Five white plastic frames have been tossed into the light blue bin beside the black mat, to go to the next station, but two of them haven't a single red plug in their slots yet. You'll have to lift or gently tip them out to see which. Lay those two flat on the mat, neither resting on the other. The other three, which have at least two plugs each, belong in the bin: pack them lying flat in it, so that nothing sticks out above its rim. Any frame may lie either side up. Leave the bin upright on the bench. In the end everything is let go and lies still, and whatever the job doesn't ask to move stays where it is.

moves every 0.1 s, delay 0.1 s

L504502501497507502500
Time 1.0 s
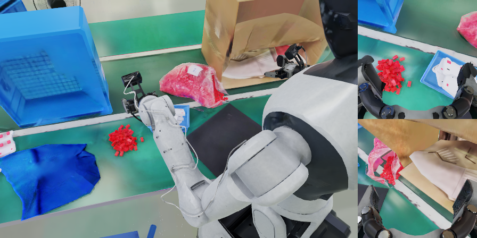C554 R603693468423523560562501579121e675679355 L457694414462557572588499548120e518683306

L509505502494514503500
L509506502492516504494
L508506502492516504494
L508506503492516504493
L508506502492515504500
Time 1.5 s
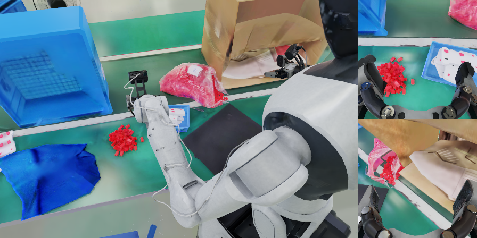C554 R603693468423523560562501579121e675679355 L462697416481566573598510517113e511679305

L508506503493515504495
L508506503493516504500
L508506502492516504495
L508505502492516504500
L509505502492516504495
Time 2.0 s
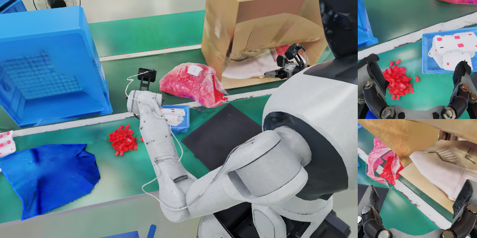C554 R603693468423523560562501579121e675679355 L467700418497575566597517485106e503674308

L508506502492515504500
L508506503493516504495
L508505503493516504500e479481507
L508505502492515504495e477477507
L507506502492516505500
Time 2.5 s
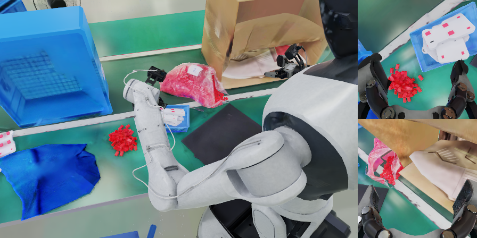C554 R603693468423523560562501579121e675679355 L472702420510583555587519455100e495666313

L508506502492516505495
L508505503492516504500e485479514
L509505504493516504495e484476515
L505505501492516505500
L508505502492516504495
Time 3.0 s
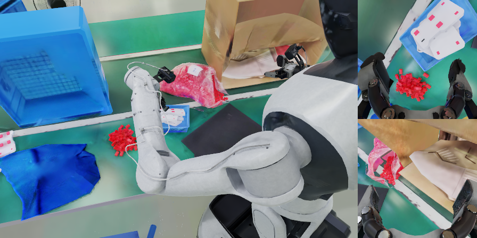C554 R603693468423523560562501579121e675679355 L478705422518590539568517429093e487651321

L507505503492516505500
L503506500491516506495
L502505499491516507500
L499505498492516508495
L502504500492517507500
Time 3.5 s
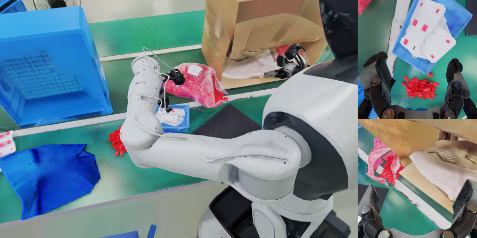C554 R603693468423523560562501579121e675679355 L484708424522595523546511412087e482629332

L499504500492515507495e520447543
L496502500493512507500
L496502499494510506500
L500503500495510504500
L501503501495510504500
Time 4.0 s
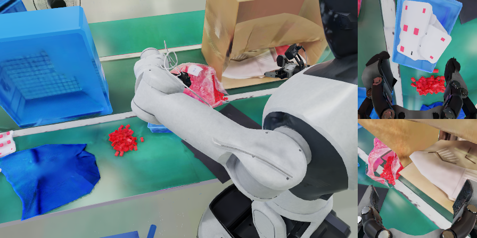C554 R603693468423523560562501579121e675679355 L487710425519598507524503403082e490611349

L501503501495510504500
L500502500497507504500
L498501500499502502500
Le506496505
Le506497505
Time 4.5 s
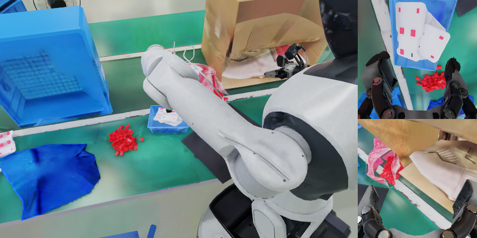C554 R603693468423523560562501579121e675679355 L488711426517599501515499401082e497608356

L497499500
hold
hold
hold
hold
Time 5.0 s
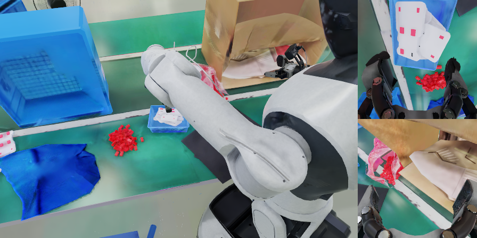C554 R603693468423523560562501579121e675679355 L487711425516599501514499401082e498607357

hold
hold
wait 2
L501501500498493502500
L501502499497486504500
L501503497496485505500
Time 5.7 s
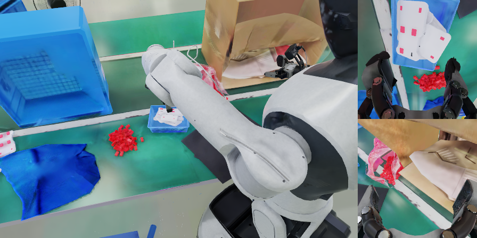C554 R603693468423523560562501579121e675679355 L487711426513599501526498403082e499606358

L500503497496484506500e514493510
L500503497496484506500e516494511
L498502496495485506500
L499503496495485505500
L499502498496485506500
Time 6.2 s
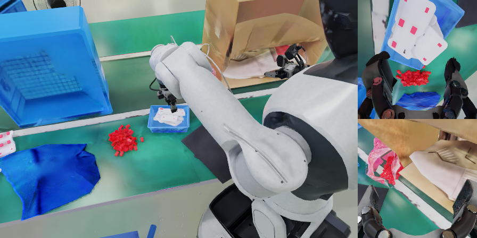C554 R603693468423523560562501579121e675679355 L488712424505600497554494416082e505604362

L499502498496484506500
L499502498496484505500
L499503498496484505500e501509502
L500504498496484505500e500511502
L504504499497484503500
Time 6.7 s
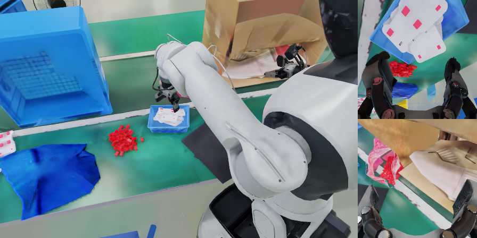C554 R603693468423523560562501579121e675679355 L487713422497599490578496437082e508607365

L502503499497484504500
L502503499496484505500
L503503499496484505500
L503504499497484504500
L502503499497484504500
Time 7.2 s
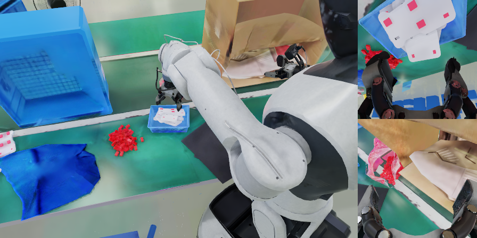C554 R603693468423523560562501579121e675679355 L487714421493598482593500464082e511613367

L502503499496484504500
L503504499496484504500
L502504499498491502500
L502502500
hold
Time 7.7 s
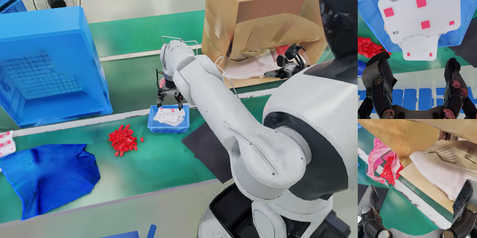C554 R603693468423523560562501579121e675679355 L488715420492597476599504484082e513619368

hold
L500507493
L499514487
L497517483
L496517483499500499500
L497515488
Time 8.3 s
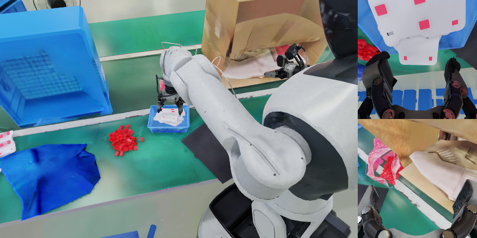C554 R603693468423523560562501579121e675679355 L488721415493597477599503484082e512619367

L497515492
L499512496
L499508498
L499504499500500500462
L498502499500500500462
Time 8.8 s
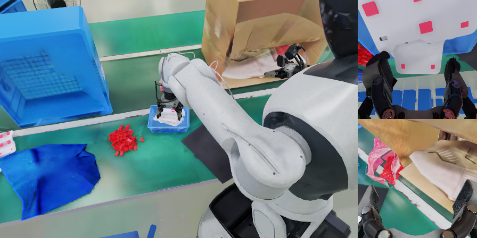C554 R603693468423523560562501579121e675679355 L487726413493597476599503484071e511621367

L499501499499500500474
L499501499499500500474
L500500498502500500474
L500499496505500499490
L499498494509500498490
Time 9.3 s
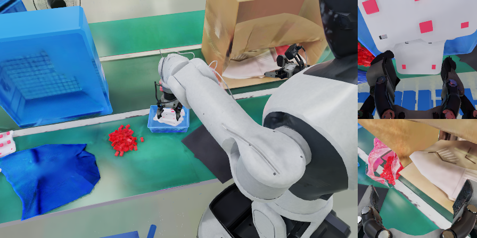C554 R603693468423523560562501579121e675679355 L487726413494598480599503484071e508618365

L499498493511500498490
L499498492512500497490e473473479
L499498492514501497490e472477475
L502498494515500496490
L502498494514500496490
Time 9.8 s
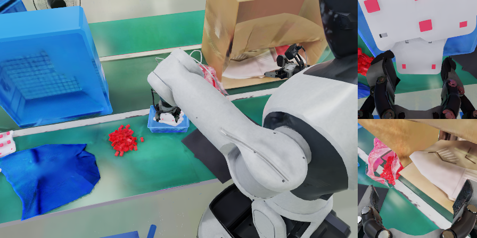C554 R603693468423523560562501579121e675679355 L486726411499600508599502485071e496605355

L500498495514500497490
L499498494513500497490
L500498494511500497490
L499498496509500498490
L499497497507500499490
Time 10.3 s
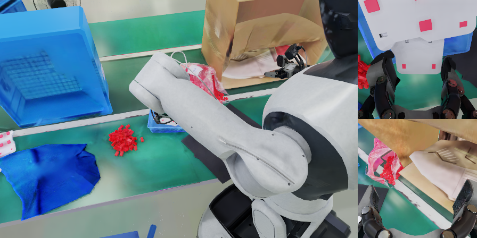C554 R603693468423523560562501579121e675679355 L486725410503595530599501485071e489601346

L499497497505500499490e491500487
L499499498e493502491
hold
hold
hold
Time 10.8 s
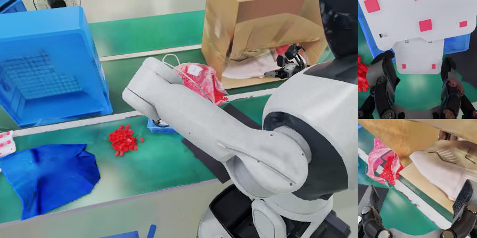C554 R603693468423523560562501579121e675679355 L486724409504594533599501485071e487600342

hold
L511500492500503500490
L523500484500506500490
L531501479500507499490
L530501479500507499490
L530501479499507499490e495498491
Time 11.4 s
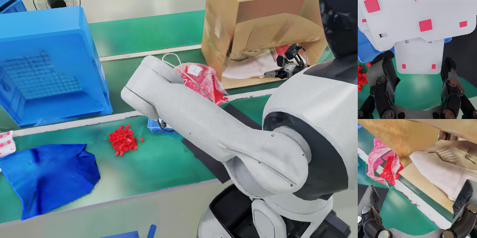C554 R603693468423523560562501579121e675679355 L498725401507594532597501474071e487598341

L529500479500507499490e495500491
L531500480500507498490
L531501479500507499490
L530501480500507499490
L531501479499508499490
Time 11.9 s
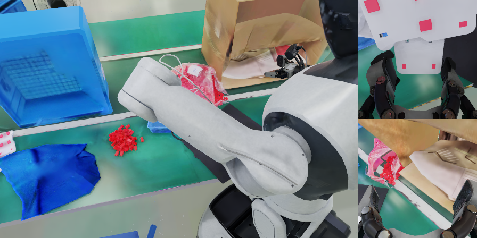C554 R603693468423523560562501579121e675679355 L513725392513594532593500463071e486598339

L526506482500507499490e498507500
L523512484500506499490e497513501
L518521487499504499490
L514527491500503499490
L509532494
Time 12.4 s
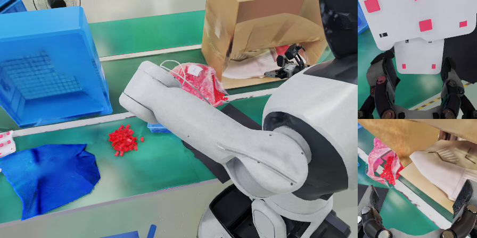C554 R603693468423523560562501579121e675679355 L522732387516594531589499455071e486604341

L507535493499502500490
L505528495
L502519497e499520500
L500511499e497513497
L500508500
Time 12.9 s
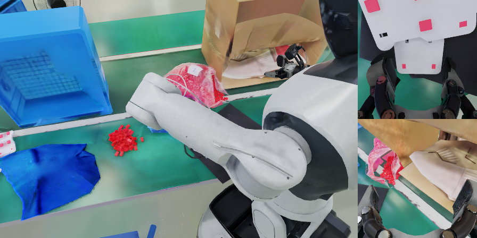C554 R603693468423523560562501579121e675679355 L524744385517594530588499453071e486614344

L499504501500500500514
L500502501500500500508
L500501501500500500505
hold
L499488498
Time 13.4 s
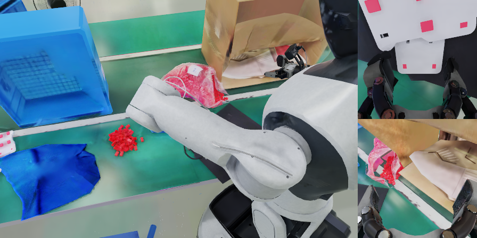C554 R603693468423523560562501579121e675679355 L523745385517594530589499454078e486614343

L498477495
L496472494
L496472493
L498483496
L499495498e497498494
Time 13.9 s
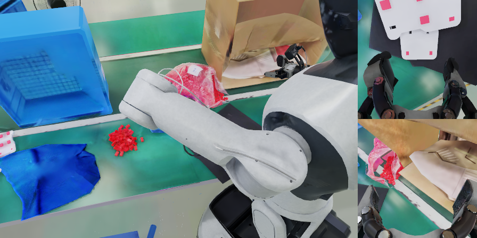C554 R603693468423523560562501579121e675679355 L522733383517594531588499453078e484606340

L500500497e497503496
hold
hold
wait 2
L492497510498506502500
L483494521497511504500
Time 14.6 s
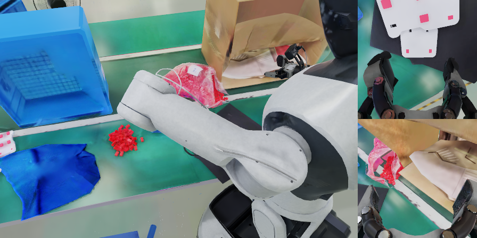C554 R603693468423523560562501579121e675679355 L522734383518595527587498450078e484605340

L476491531498513506500
L477491530498513505500
L477491530498513505500e508495510
L476491529497513506500
L478490530497513505500
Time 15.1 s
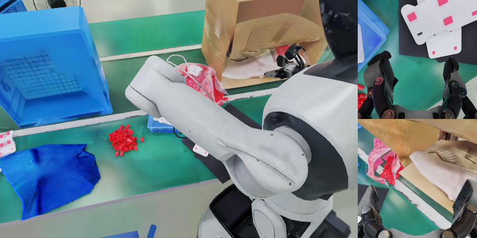C554 R603693468423523560562501579121e675679355 L511729397515597517572501431078e490601346

L478490530498513505500
L477491530498513506500
L478491529497513506500
L478491529497513505500e508510512
L478492529497513505500e507513511
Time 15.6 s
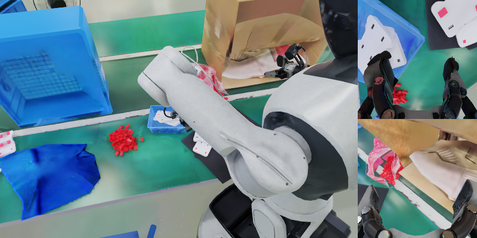C554 R603693468423523560562501579121e675679355 L500724412509599506550501413078e496602354

L488496518499506503500
L491496516499505502500
L488495515498508502500
L486494519499508503500
L493497511499504502500
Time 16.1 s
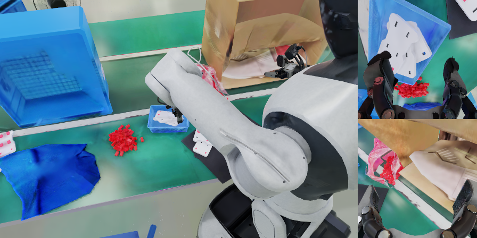C554 R603693468423523560562501579121e675679355 L494722420505600502538500408078e499606357

L495498509499503501500
L494498508499504501500
L493498509500504502500
L495498507499504501500
L496498507499503501500
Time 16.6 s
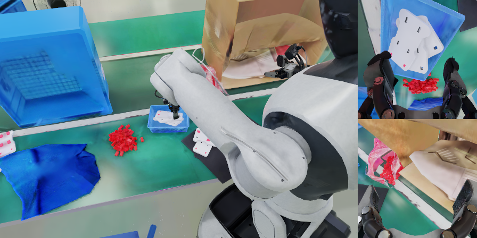C554 R603693468423523560562501579121e675679355 L492721424503600500532499405078e501608360

L495498507500502501500
L496498506499503501500
L496498505e510500507
L498499504e508498506
L496499501
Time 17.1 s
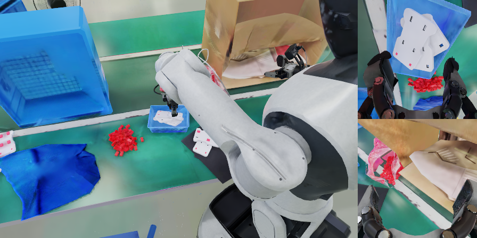C554 R603693468423523560562501579121e675679355 L490720426502600499529498404078e503610362

L498499501
hold
hold
L495502498503507501500
L490505495505514501500
L489508490504515500500
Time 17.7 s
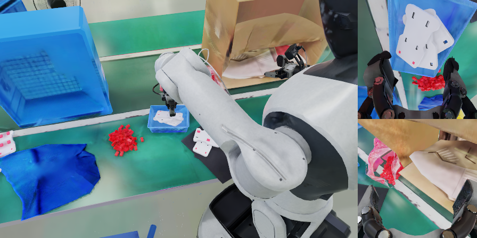C554 R603693468423523560562501579121e675679355 L488721426501600503518503402078e503609361

L489508491504514500500
L492511493503510500500
L494513495501505500500
L498517497
L498519499
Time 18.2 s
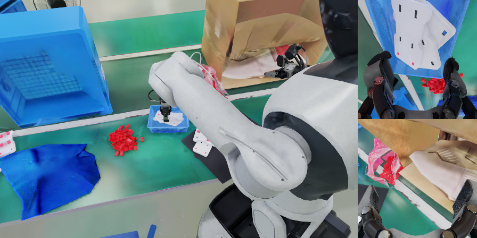C554 R603693468423523560562501579121e675679355 L485727424501600507503507400078e500611359

L500518500
L500516500e506511505
L501513500e506508505
L501510500
L504506502
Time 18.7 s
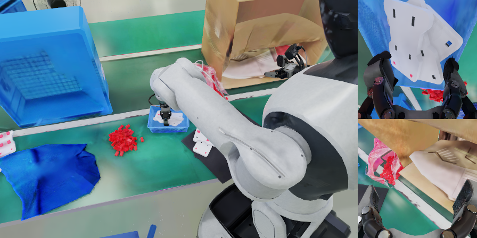C554 R603693468423523560562501579121e675679355 L485734424501600507503507400078e502616361

L507504504
L509503504
L510503504
L507502503
L505503502
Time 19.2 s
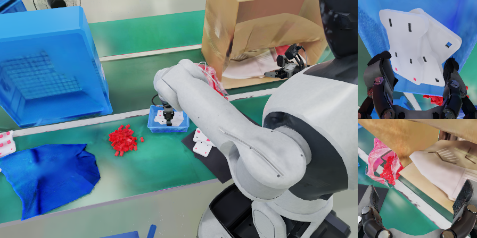C554 R603693468423523560562501579121e675679355 L489735426501600507503507400078e503618362

L506503501
L508504501
L508504501
L508504500
L506502500
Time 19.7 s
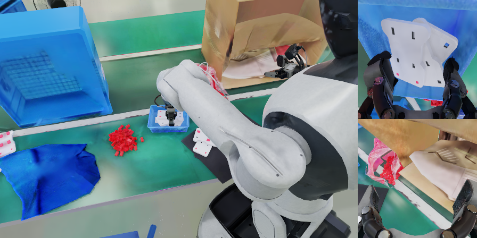C554 R603693468423523560562501579121e675679355 L491737426501600507503507400078e504619363

L504501500
hold
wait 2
L497501500
L492501499
L489500499
